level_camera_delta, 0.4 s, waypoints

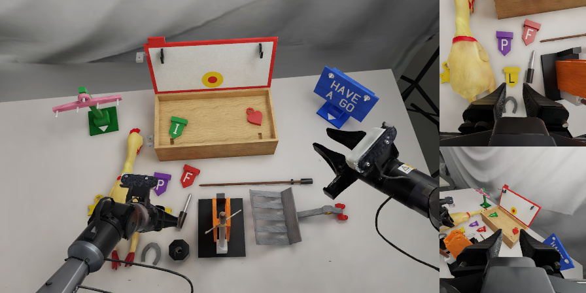R 196 561 277, -60 40 69, 69 -17 70, 31. L -158 804 200, 13 95 27, 98 -9 -15, 31. Camera 899, 0 90 43, 100 0 0

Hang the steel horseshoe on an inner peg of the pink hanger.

R500500500500500500501 L499516409457542524501
